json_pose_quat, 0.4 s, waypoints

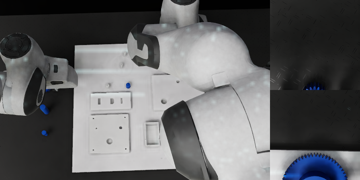R 606 -157 32, 0 0 -100, 0 -100 0, 52. L 508 218 16, 0 0 -100, -1 -100 0, 39. Camera 147 -23 1006, 32 -2 -95, -6 -100 0
{"right": {"position": [0.606, -0.157, 0.032], "rotation": [0.000, -1.000, -0.001, 0.002], "gripper": 0.052}, "left": {"position": [0.508, 0.218, 0.016], "rotation": [0.000, 1.000, -0.003, 0.001], "gripper": 0.039}}

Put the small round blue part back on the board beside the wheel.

{"right": {"rotation": [0.001, -1.000, -0.001, 0.002], "gripper": 0.051}, "left": {"position": [0.507, 0.218, 0.016], "rotation": [0.000, 1.000, -0.002, 0.001], "gripper": 0.017}}
